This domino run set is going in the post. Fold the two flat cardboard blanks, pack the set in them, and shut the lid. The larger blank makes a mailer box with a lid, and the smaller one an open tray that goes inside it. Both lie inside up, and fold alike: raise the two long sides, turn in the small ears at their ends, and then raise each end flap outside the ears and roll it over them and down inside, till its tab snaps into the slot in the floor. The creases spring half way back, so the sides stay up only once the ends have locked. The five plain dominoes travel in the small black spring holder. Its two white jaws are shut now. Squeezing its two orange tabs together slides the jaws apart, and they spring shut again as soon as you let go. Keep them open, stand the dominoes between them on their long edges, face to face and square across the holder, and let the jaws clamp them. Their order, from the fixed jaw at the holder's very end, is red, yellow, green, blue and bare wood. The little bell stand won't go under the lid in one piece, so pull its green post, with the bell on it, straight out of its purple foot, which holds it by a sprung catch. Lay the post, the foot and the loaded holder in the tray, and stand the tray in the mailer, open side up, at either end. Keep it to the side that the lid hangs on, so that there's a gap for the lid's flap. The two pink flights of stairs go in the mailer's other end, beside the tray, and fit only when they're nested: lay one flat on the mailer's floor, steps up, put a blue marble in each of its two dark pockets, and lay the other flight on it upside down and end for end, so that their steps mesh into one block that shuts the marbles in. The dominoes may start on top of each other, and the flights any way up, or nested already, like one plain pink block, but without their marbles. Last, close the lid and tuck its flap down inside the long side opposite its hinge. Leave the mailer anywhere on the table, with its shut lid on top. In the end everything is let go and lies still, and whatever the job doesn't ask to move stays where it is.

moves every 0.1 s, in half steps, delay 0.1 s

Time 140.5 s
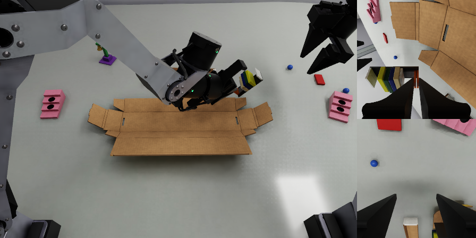C552 R583600371473596501489498401064 L536604357569554547438578501007

R537522521499502487500
R550530525496504483500
R554532529498504482500
R540526517500502488500
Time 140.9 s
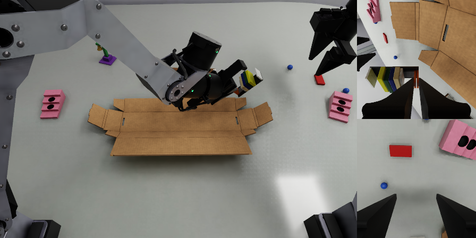C552 R593605375484599500486497401064 L536604357569554547438578501007

R529520515499502491500
R526522514498502489500
R527520516499502491500
R522518512498502494500
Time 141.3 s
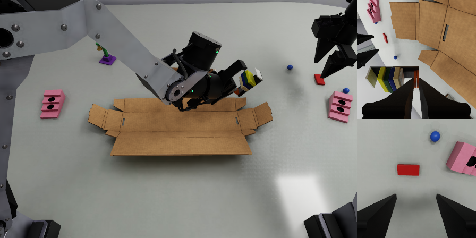C552 R599610378491600499485497401064 L536604357569554547438578501007

R520514509498502494500
R515510509
R513510509500502496500
R514508507
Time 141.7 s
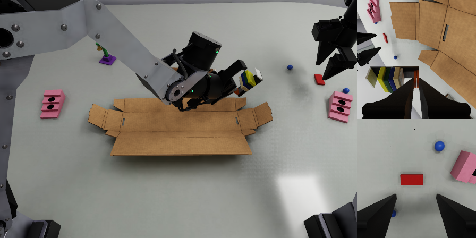C552 R603613379494600498484497401064 L536604357569554547438578501007

R512508507500502496500
R513508506
R508506505
R505502504
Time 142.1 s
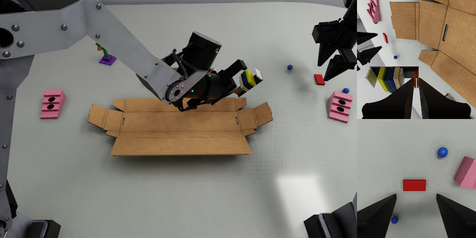C552 R605614380496600497483497401064 L536604357569554547438578501007

hold
hold
hold
hold
